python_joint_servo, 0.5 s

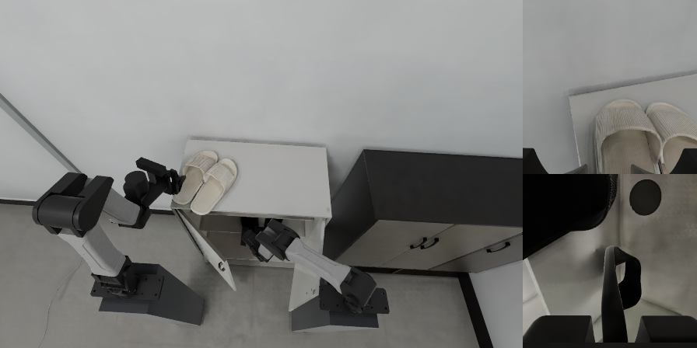R joints 52 206 117 35 50 -46, 353 -124 -358, 83 -17 -53, 53 -5 85, 8. L joints -4 103 19 67 17 2, 374 261 65, 90 -35 -27, -35 -93 5, 47. Camera -112 -47 908, 52 1 -85, 5 -100 2
right.servo_j([0.915, 3.601, 2.035, 0.607, 0.864, -0.799])
right.gripper.move(0.008)
left.servo_j([-0.070, 1.791, 0.330, 1.171, 0.289, 0.037])
left.gripper.move(0.047)

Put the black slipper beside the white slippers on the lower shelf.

right.servo_j([0.901, 3.627, 2.073, 0.636, 0.854, -0.814])
right.gripper.move(0.000)
left.servo_j([-0.052, 1.820, 0.298, 1.203, 0.271, 0.042])
left.gripper.move(0.048)
